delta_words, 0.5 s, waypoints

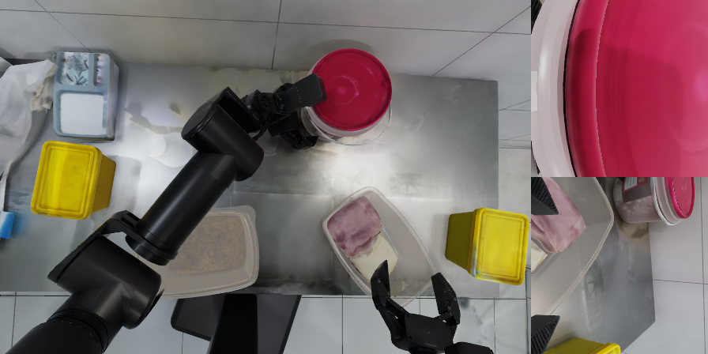R 319 560 -133, 21 58 79, 97 -4 -23, 103. L 144 680 202, 63 75 19, 28 0 -96, 103. Camera 699, 4 100 7, 100 -4 0

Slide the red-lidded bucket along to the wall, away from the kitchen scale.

L right 95 up 5 near 5 ccw 1 tipright 1
